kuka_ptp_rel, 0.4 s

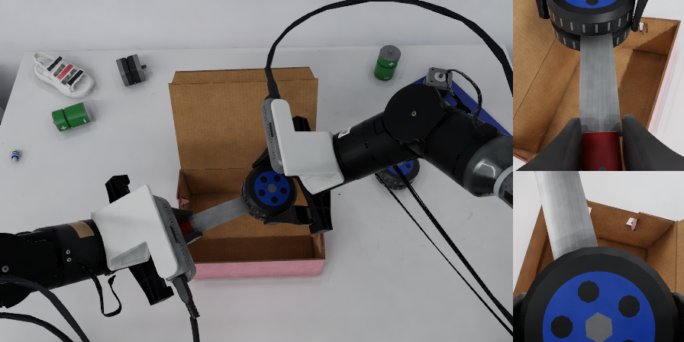R joints 27 97 -68 52 55 -106, 277 -4 169, 1 70 -71, 97 18 19, 70. L joints -27 58 -38 -41 34 68, 217 101 192, 45 -61 -66, -88 -42 -21, 21. Camera 5 1 706, 49 2 -87, 1 -100 -2

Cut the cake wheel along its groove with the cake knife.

R: PTP_REL {A1 -0.09, A2 -0.02, A3 0.07, A4 0.16, A5 0.07, A6 -0.15}
R: GRIP(28.7)
L: GRIP(0.0)
